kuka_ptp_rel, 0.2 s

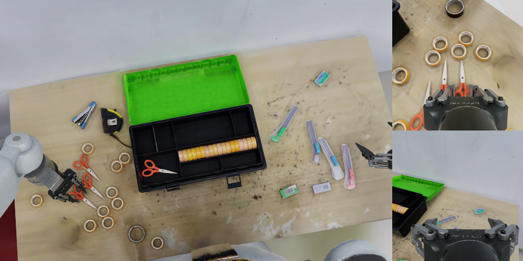R joints -108 65 85 112 15 -27 -65, 301 -468 255, 76 30 -57, 36 -93 -2, 102. L joints 15 -28 62 -80 9 -31 59, 324 333 13, -28 -25 -93, -66 75 0, 31. Camera 95 28 1340, 26 -5 -96, -19 -98 0

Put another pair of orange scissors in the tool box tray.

L: PTP_REL {A1 0.07, A2 0.00, A3 -0.04, A4 0.07, A5 0.03, A6 -0.07, A7 0.01}
L: GRIP(31.8)
